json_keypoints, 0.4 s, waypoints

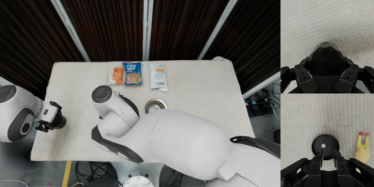R 395 168 85, -2 0 -100, 4 -100 0, 22. L 361 462 102, 0 -1 -100, -99 17 0, 68. Camera 205 28 878, 41 3 -91, 10 -99 1
{"right": {"points": [396.4, 168.6, 204.8, 393.7, 189.3, 84.8, 395.4, 147.6, 84.8]}, "left": {"points": [360.9, 462.9, 222.3, 317.3, 469.4, 102.3, 404.2, 454.8, 102.3]}}

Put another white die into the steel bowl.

{"right": {"points": [393.7, 182.3, 164.3, 391.2, 202.6, 44.2, 395.6, 161.1, 44.4]}, "left": {"points": [360.8, 462.7, 222.2, 337.0, 466.2, 102.2, 384.5, 458.2, 102.2]}}
